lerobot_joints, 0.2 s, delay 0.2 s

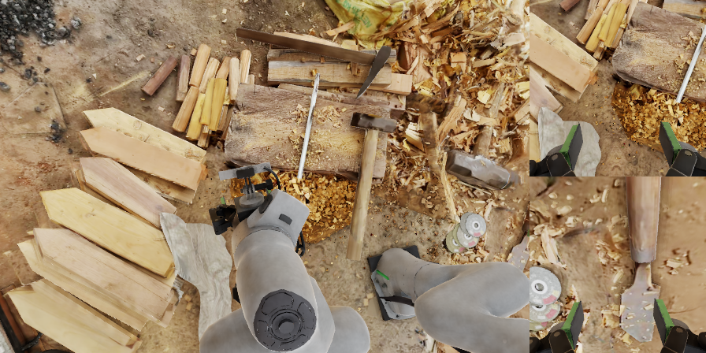R joints 8 -29 -101 -141 -43 135 -22, 6 -641 96, 2 5 -100, -59 -81 -5, 80. L joints 5 -62 6 -161 2 125 10, 343 251 378, 44 0 -90, 1 -100 1, 88. Camera 328 275 1031, 7 -11 -99, -23 -97 9
{"right_j1.pos": 7.9, "right_j2.pos": -29.5, "right_j3.pos": -100.6, "right_j4.pos": -141.5, "right_j5.pos": -43.2, "right_j6.pos": 135.2, "right_j7.pos": -22.1, "right_grip.pos": 92, "left_j1.pos": 5.5, "left_j2.pos": -61.8, "left_j3.pos": 6.4, "left_j4.pos": -161.2, "left_j5.pos": 1.5, "left_j6.pos": 124.6, "left_j7.pos": 9.6, "left_grip.pos": 100}

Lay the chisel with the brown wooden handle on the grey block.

{"right_j1.pos": 12.9, "right_j2.pos": -30.0, "right_j3.pos": -106.0, "right_j4.pos": -137.8, "right_j5.pos": -45.2, "right_j6.pos": 136.5, "right_j7.pos": -22.4, "right_grip.pos": 91, "left_j1.pos": 5.5, "left_j2.pos": -61.8, "left_j3.pos": 6.4, "left_j4.pos": -161.2, "left_j5.pos": 1.5, "left_j6.pos": 124.6, "left_j7.pos": 9.6, "left_grip.pos": 100}
